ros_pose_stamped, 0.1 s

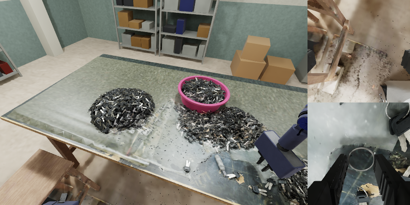R 503 -468 54, 0 0 -100, -99 -12 0, 25. L 444 434 -233, 51 1 -86, 2 -100 0, 82. Base. Camera 216 0 670, 75 -1 -66, 0 -100 1
right_pose: {position: {x: 0.5029, y: -0.4681, z: 0.0541}, orientation: {x: 0.748, y: -0.663, z: 0.002, w: 0.001}}
right_gripper: {position: 0.0249}
left_pose: {position: {x: 0.4436, y: 0.4343, z: -0.2335}, orientation: {x: -0.964, y: -0.008, z: -0.266, w: 0.003}}
left_gripper: {position: 0.0820}
base: {forward: 0.0000, left: 0.0000, turn_left: 0.000}

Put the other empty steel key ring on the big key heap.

right_pose: {position: {x: 0.5496, y: -0.4668, z: 0.0690}, orientation: {x: 0.741, y: -0.671, z: 0.030, w: -0.007}}
right_gripper: {position: 0.0182}
left_pose: {position: {x: 0.4438, y: 0.4341, z: -0.2335}, orientation: {x: -0.964, y: -0.008, z: -0.265, w: 0.003}}
base: {forward: 0.0000, left: 0.0000, turn_left: -0.001}
